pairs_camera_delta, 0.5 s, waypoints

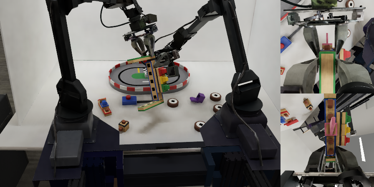R 50 -115 1066, -53 50 -68, 75 -9 -65, 31. L 31 -154 1049, 36 88 31, 72 -6 -69, 31. Camera 713, 0 -84 -55

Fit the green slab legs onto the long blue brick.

R: position x=+2 y=-1 z=+2 rotation rx=+0.5 ry=+0.1 rz=-0.2 grip=-31 | L: position x=+3 y=+6 z=+1 rotation rx=+0.1 ry=-0.2 rz=+0.2 grip=-31
